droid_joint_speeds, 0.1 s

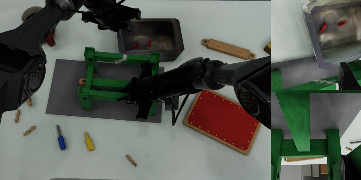R joints 30 143 -77 91 34 44, 336 59 89, 5 71 -71, -100 7 0, 14. L joints -19 145 -119 -16 54 -6, 501 67 161, 18 -35 -92, -14 -93 33, 27. Camera -23 23 955, 40 1 -92, 2 -100 0

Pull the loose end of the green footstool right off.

[0.00, 0.00, 0.00, 0.00, 0.00, 0.00, 1.00, 0.00, -0.26, 0.40, 0.23, 0.24, -0.16, 0.72]
